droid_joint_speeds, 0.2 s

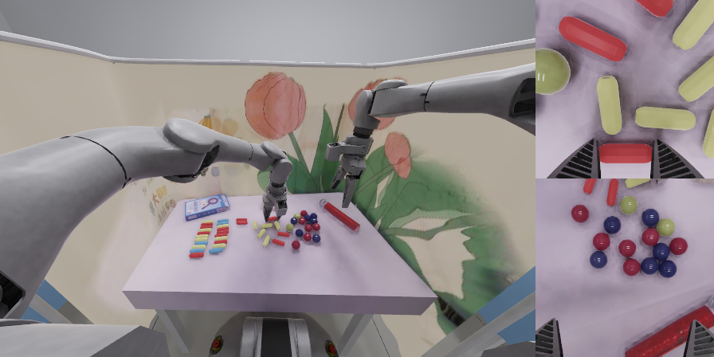R joints 45 -45 -118 -82 29 -31 78, 431 -245 205, 0 8 -100, 100 0 0, 119. L joints -23 3 121 -52 4 -21 -59, 492 17 22, 23 7 -97, -28 96 0, 50. Base. Camera -122 25 579, 88 2 -48, 3 -100 1

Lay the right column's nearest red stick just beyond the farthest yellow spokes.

[0.00, 0.00, 0.00, 0.00, 0.00, 0.00, 0.00, 0.03, 0.00, 0.00, 0.00, -0.01, 0.00, 0.00, 0.00, 0.62, 0.000, 0.000, 0.00]
